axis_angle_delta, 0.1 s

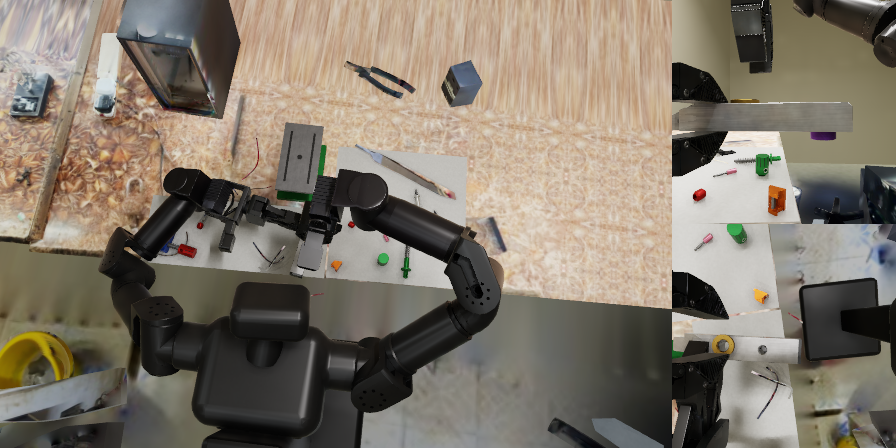R 293 -54 215, -4 12 -99, 10 99 12, 36. L 336 -33 151, -16 -99 -7, -3 7 -100, 26. Camera -20 -146 1445, 28 3 -96, 13 -99 0

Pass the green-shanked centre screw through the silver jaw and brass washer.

right position: -0.4 -1.0 -0.2; rotation: 0.56 0.12 0.82 5.4; gripper: 3.6
left position: 0.0 0.0 0.0; gripper: 0.0
